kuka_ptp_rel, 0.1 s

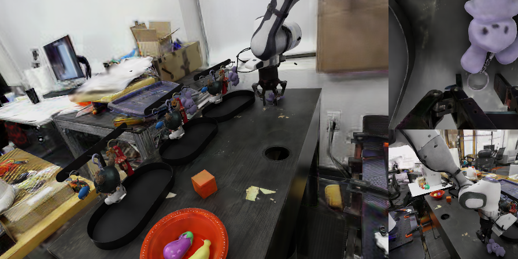R joints -45 44 8 -104 -10 148 -128, 512 -383 12, 0 0 -100, -99 -11 0, 45. Camera 243 539 449, 54 -70 -46, -84 -50 -22

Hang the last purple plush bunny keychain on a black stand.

GRIP(5.1)
